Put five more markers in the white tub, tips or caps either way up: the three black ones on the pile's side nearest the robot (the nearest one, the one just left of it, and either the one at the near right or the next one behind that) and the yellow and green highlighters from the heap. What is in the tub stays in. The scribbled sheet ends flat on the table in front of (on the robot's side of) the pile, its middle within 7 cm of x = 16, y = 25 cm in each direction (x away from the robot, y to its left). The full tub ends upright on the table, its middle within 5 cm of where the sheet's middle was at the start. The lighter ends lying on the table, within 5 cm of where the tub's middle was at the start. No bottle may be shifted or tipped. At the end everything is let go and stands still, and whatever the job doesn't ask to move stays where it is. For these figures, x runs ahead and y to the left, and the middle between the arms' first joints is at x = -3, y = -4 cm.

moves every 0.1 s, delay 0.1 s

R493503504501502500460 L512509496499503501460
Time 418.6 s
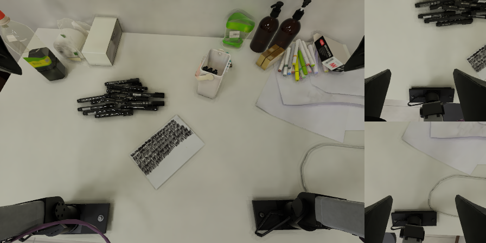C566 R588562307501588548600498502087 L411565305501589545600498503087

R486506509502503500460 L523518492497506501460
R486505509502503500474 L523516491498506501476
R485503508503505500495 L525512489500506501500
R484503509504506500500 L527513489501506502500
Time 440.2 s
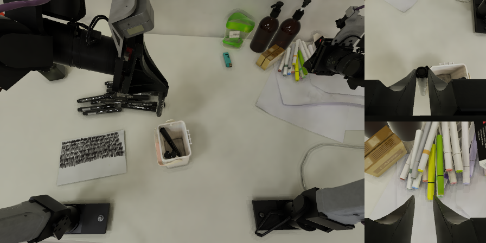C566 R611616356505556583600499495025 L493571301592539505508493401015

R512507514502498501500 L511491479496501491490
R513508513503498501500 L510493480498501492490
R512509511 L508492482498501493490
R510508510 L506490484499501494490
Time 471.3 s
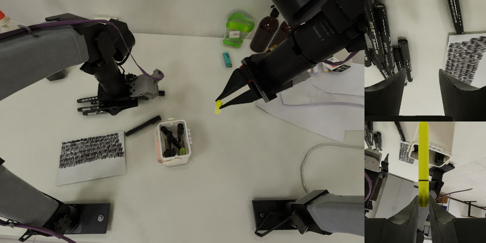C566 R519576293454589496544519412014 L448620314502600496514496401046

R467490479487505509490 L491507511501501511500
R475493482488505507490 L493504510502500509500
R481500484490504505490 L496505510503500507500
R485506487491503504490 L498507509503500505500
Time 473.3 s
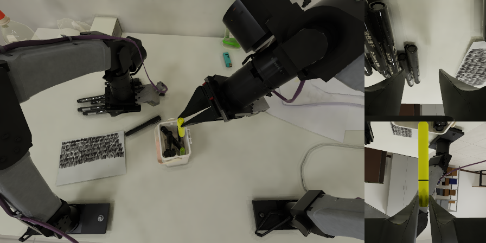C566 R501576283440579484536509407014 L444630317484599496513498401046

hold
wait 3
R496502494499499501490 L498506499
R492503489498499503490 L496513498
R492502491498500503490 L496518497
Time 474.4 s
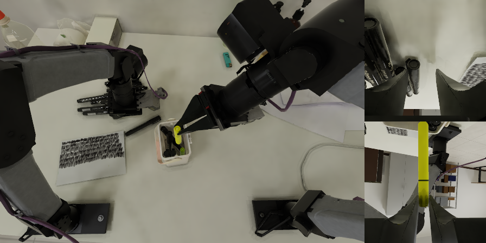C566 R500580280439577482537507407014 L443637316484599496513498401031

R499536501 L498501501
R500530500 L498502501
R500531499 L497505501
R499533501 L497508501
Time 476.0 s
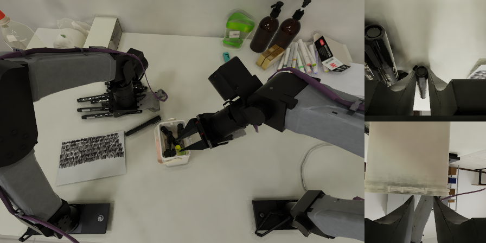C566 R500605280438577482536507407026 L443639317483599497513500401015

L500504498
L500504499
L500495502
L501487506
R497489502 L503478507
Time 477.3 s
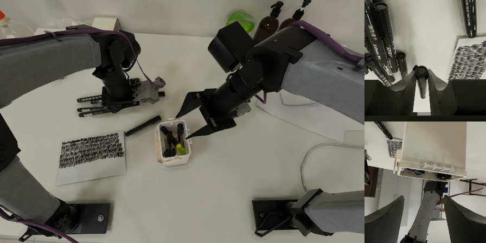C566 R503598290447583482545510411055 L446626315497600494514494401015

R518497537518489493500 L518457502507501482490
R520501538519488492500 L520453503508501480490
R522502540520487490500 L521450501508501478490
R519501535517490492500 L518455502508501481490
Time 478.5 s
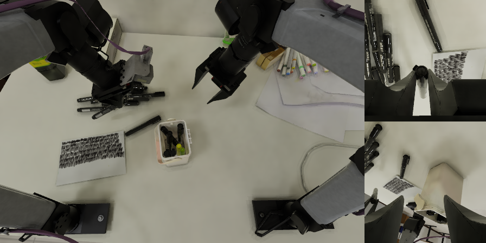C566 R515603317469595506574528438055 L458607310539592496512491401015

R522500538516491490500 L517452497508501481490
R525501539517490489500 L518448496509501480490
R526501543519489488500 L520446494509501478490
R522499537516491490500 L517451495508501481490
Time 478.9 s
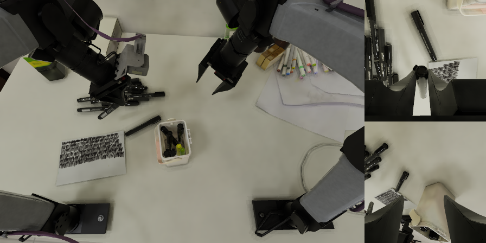C566 R519605326475595516581530450055 L462601309552586498512490401015

R526500538516491489500 L518448494508501479490
R527500543518490488500 L520446493508501478490
R524498537515492489500 L517450494508500481490
R526499538515491488500 L519447493509500479490
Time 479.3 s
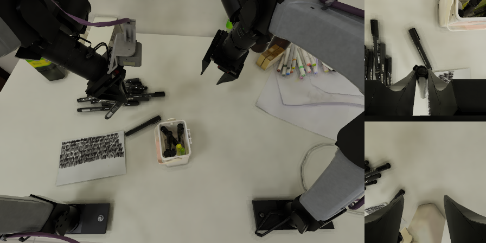C566 R523608336480594527588530463055 L466594307564577499510490401015

R526499543518490487500 L521446491508500478490
R524497537515492489500 L516453490506500481490
R528499536515492487500 L518454485504500480490
R528500541517490487500 L521455483504500478490
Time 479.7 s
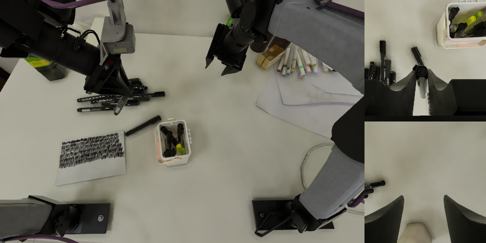C566 R527610345484591538593527476055 L471585307575566503509494401015

R526499534514492488500 L517461482503500482490
R530505531512492486500 L520461476501501481490
R530508535513491485500 L524461475502501480490
R527508527510493487500 L520466475500502483490
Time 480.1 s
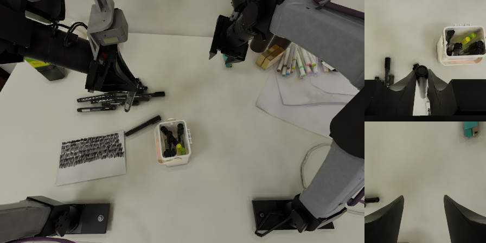C566 R531609357485584552597524489055 L476579307584553508511498401015

R531512527509493485500 L524466470498503482490
R531512532512491485500 L528466470499502480490
R528509526510493487500 L522471470497502484490
R531515524508493486500 L520474466494502485490
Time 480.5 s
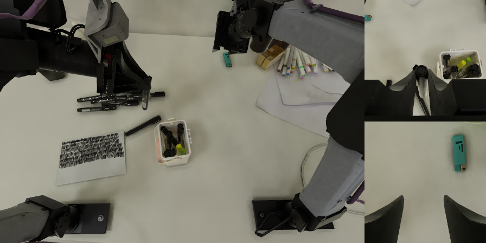C566 R535611367487577563599516501055 L485574304592538509510501400015

R529517527509493487500 L522477470497502485490
R528518527509494487500 L521481470496503487490
R526524518505496489500 L515486472494502490490
R521523511502498491500 L510489478495501492490
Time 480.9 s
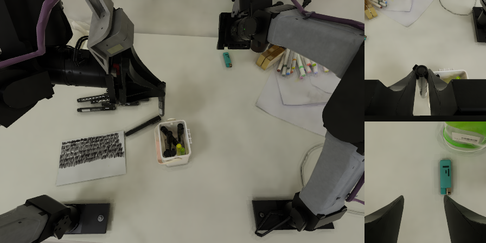C566 R540615375488570570599507510055 L492572299596525508508500400015

R518521508501499493500 L507490481497501494490
R517518507501500495500 L504489484499500495490
R517515507501501496500 L503487486501500495490
R517513506500502496500 L502486488502500495490
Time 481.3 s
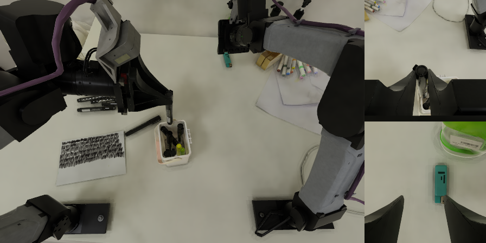C566 R541621377488569572599503514055 L495574296598521506507495400015

R516512506500502496500 L502486489502500496490
R515512506500501496500 L502487490502500496490
R515512506500501497500 L502486490503500496490
R515511505500502497500 L502485490503500496490
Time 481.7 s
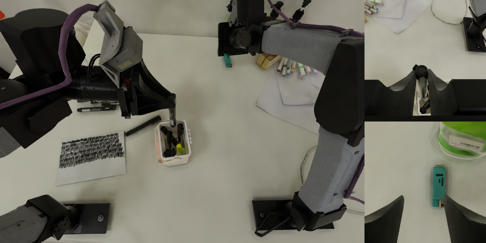C566 R542624378488569572599502514055 L497575294598518506507494400015

R515508504500502497500 L500484491503500497490
R514506503500502497500 L499483492503499497490
R513504503500502497500 L498482493503499497490
R513504503500502497500 L498482493503500497490
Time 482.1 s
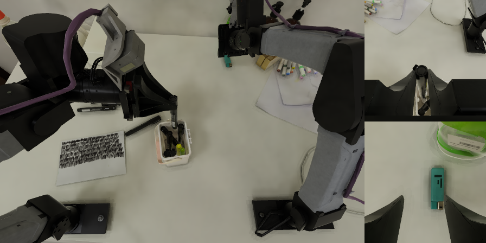C566 R543625379489569572599501514055 L498575294598518506507493401015

R513504503500502497500 L498482493504500497490
R513504503500502497500 L499485494504500498490
R511503502 L500490497
R508502501 L500496500
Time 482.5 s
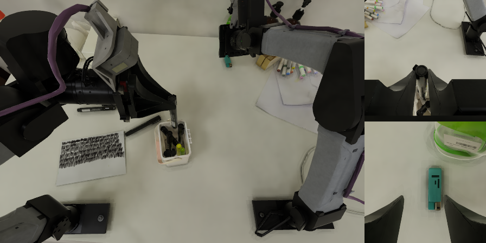C566 R544626379490569572599500514055 L497572292599515506507496400015

R504500501 L500498501
L500498501
L500498501
L500497501
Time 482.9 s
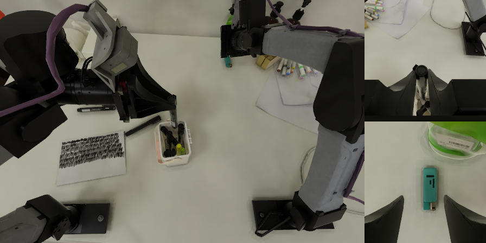C566 R546626379491569572599499513055 L497572292599515507507496400015

L500497501
L500497501
L500496501
L500496501
L500497501
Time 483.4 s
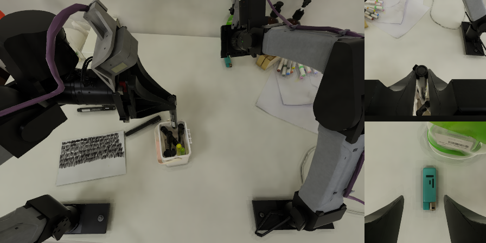C566 R546626379491569572599499513055 L497571292599515507507496400015

hold
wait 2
R502507504 L500510500
R505516508500501501500 L500519501
R506520509 L500535500
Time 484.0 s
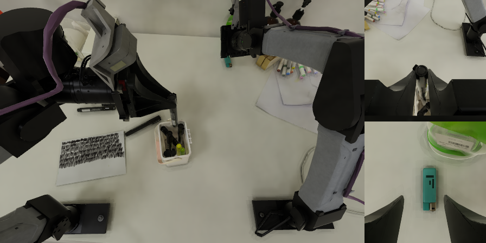C566 R546628380492569572599499513055 L497570292599514507507498400015

R506520508 L499554498495500502490
R502512507 L498555497494500503490
R499508505 L498555497493500504490
R498507504 L497563497491500506490
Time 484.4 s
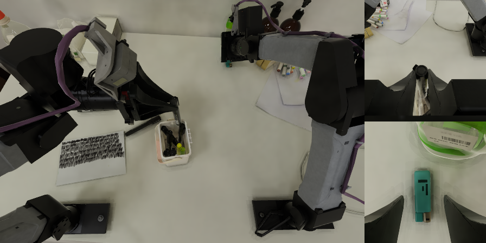C566 R548635382493570571599499511055 L498575293599509506506505400015

R499507502 L497571497489499507490
R499508500 L496574496486499508490
R499506499 L494572495483498510490
R500505498 L494571493480498512490
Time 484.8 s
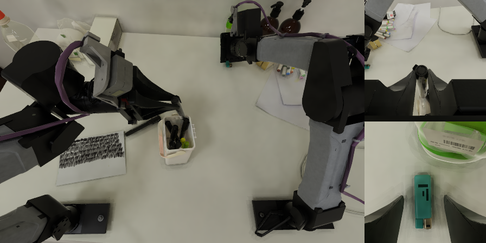C566 R548637383493568573599499511055 L499575294600502506506515401015

R500505498 L494570491479499512490
R500504498 L493574491479499512490
R500504498 L493574491478499512490
R500503498 L493573491478499512490
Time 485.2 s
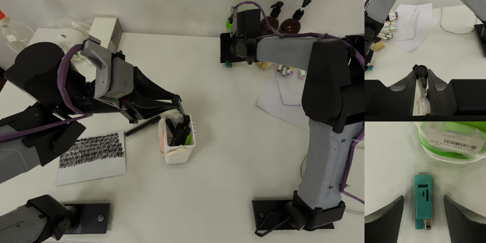C566 R548637383493568573599499511055 L499575294600501507506518402015

R500503498 L493572489477499512490
R499503498 L494571488476499512490
R499502498 L494572487476500511490
R499502498 L496539493489499505490
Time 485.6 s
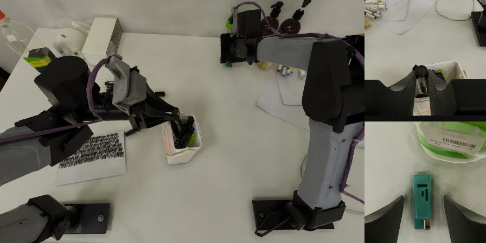C566 R548637383493568573599499511055 L498591293599513507507502400015

R499502498 L498516497
R499502498 L499512498
R499502498 L498515498
R499502498 L498516498
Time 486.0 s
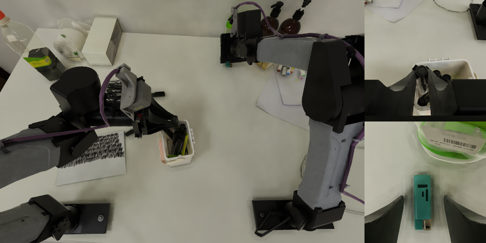C566 R548637383492568573599499511055 L497597293599515507507497400015

R499502498 L498514497
R500502498 L499510497
R500502498 L499507498
R500502498 L499506498
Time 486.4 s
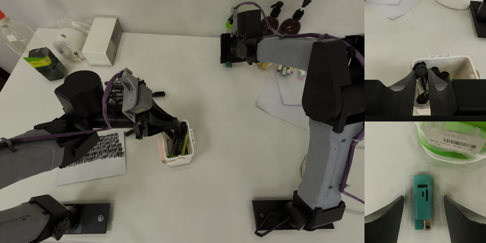C566 R548637383492568573599499511055 L497599292599515507507497400015

R500502498 L499506498
R500502498 L499506498
R500502498 L499505498
R500502498 L499504498
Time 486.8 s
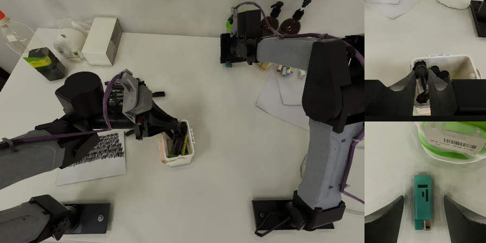C566 R548637383492568573599499512055 L497600292599515507507497400015

R499502498 L500502499
R500502498
R500502498
R500502498
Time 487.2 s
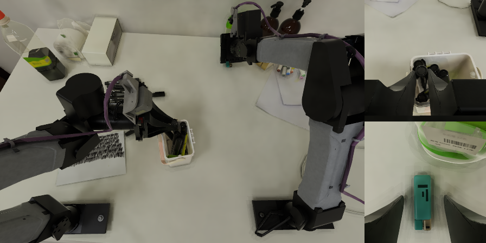C566 R548637383492568573599499512055 L497601292599516507508496400015

R500501498
R500501498
R500501499499501500460 L500500499500501499514
R500501499499501500460 L500500499500501499513
R500501499499501500461 L500500499499501500511
R500500500500501500478
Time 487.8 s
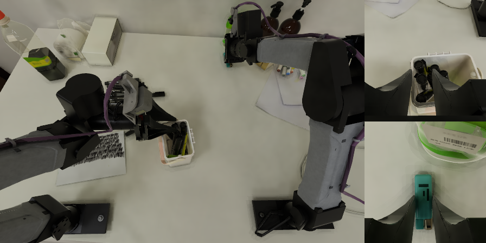C566 R548637383492568573599499512022 L497601292599515507508496400027

R499500500500501500478
R499500499499501500478
R499500499
hold
R499492503 L503488502
R499483507 L506477504
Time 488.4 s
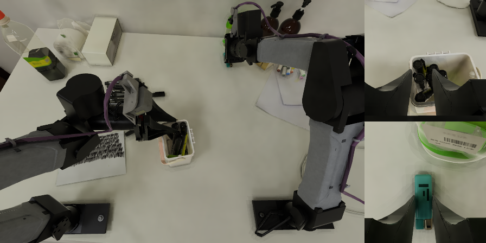C566 R548637383492568572599499512022 L497601292599515506507495400027

R495476500 L497473504
R491470495503501500490 L488470503505500497500
R485467485505501501490 L479465501507500496500
R477465476506501501490 L472463500508500497500
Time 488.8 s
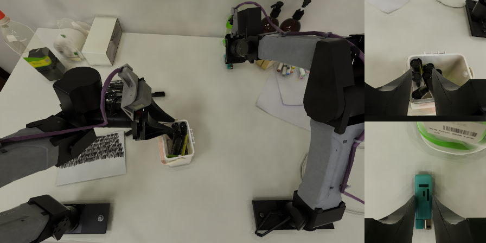C566 R548637379493573568599499511022 L495599291598518505507489401027

R474464481507501501490 L476466500509501497500
R472464483509501501490 L478462500511502496500
R473464484510502501490 L476461499510503496500
R476465486510503501490 L478462499510502497500
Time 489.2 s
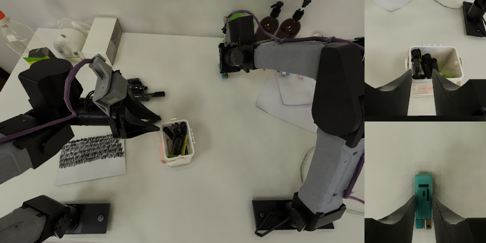C566 R541637367492575565599499513022 L486592290598519506509486401027

R474465486511503502490 L478458498512503496500
R473465484511503502490 L477458497512503497500
R475465486511504502490 L478461498512503497500
R473469486511504503490 L488468500515503497500
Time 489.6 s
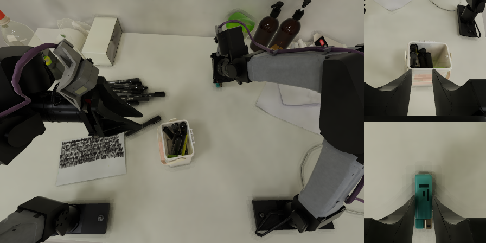C566 R534637356493576565599498514022 L477585288598518507510483402027

R473472486511504503490 L496477502515503497500
R480472493510504503490 L499484501512502498500
R485481500510503503490 L499486502509501499500
R489490505510503503490 L499487502508501499500
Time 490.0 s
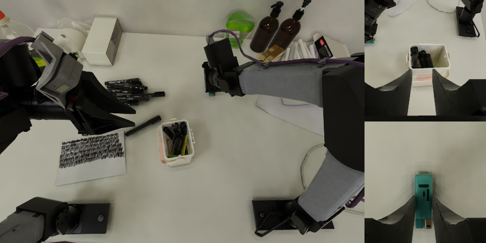C566 R527637348493574566599497514022 L475581288599516505507489401027

R492494506508503502490 L499487502508501499500
R493498505506502501490 L499489502506500499500
R494498504504502502490 L499494501504500499500
R494499503503501501490 L500497501
